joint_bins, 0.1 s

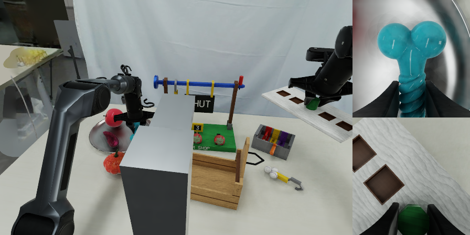R joints -27 95 -88 -3 59 6, 422 -289 264, 50 -5 -87, -9 -100 0, 26. L joints -6 134 -104 2 58 -20, 492 275 27, 14 3 -99, 31 -95 1, 25. Camera -176 -22 566, 81 17 -56, 20 -98 0

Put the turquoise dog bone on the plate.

128 128 128 128 128 128 33 128 128 128 128 129 128 37
